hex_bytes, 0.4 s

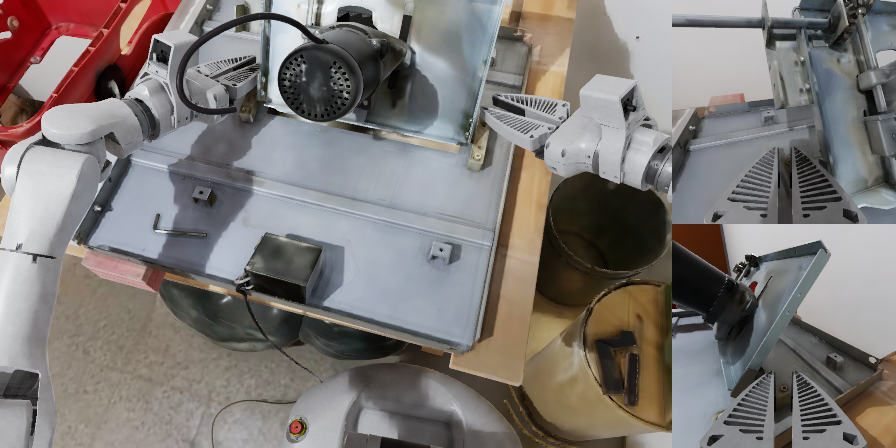R 182 637 492, -64 36 68, 73 1 69, 21. L -192 641 609, 49 45 74, 83 1 -55, 15. Camera 827, -8 90 44, 100 9 0

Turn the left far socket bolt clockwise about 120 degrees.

800800800800800800D067C180181C8767FD7D4E0D
